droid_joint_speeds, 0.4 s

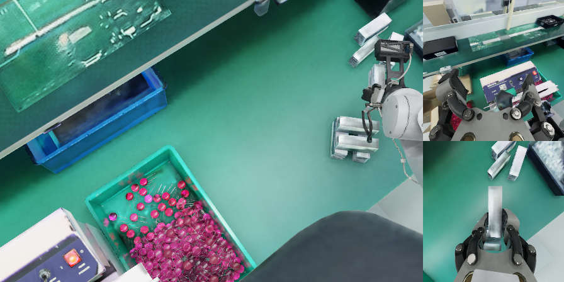R joints -106 -62 117 -117 -63 33 66, 322 -533 139, 45 -41 -79, -66 -75 1, 26. L joints 90 -55 -154 -122 1 -29 -80, 354 453 505, 90 -34 -26, -36 -93 -1, 121. Camera 199 25 1060, 25 -18 -95, -59 -81 0

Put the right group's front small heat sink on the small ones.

[-0.20, -0.36, -0.45, -0.49, -0.63, 0.42, 0.14, 0.93, 0.00, 0.00, 0.00, 0.00, 0.00, 0.00, 0.00, 0.00]
